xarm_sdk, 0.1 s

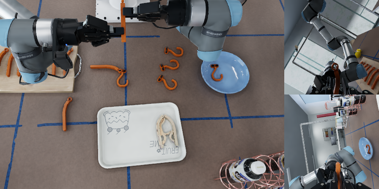R 429 -20 303, 1 100 0, -18 0 -98, 10. L 369 7 318, -4 -100 -2, -50 3 -87, 25. Camera 857 -12 814, -41 8 -91, 7 100 6
right.set_servo_cartesian([428.7, -20.1, 302.9, -90.1, 10.1, -0.6])
right.set_gripper_position(93)
left.set_servo_cartesian([369.5, 7.2, 317.6, -91.2, -29.8, 178.6])
left.set_gripper_position(241)

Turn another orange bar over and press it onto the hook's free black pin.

right.set_servo_cartesian([428.7, -20.2, 302.8, -89.9, 10.2, -0.6])
right.set_gripper_position(4)
left.set_servo_cartesian([367.3, 4.4, 316.7, -91.1, -29.8, 178.5])
left.set_gripper_position(239)
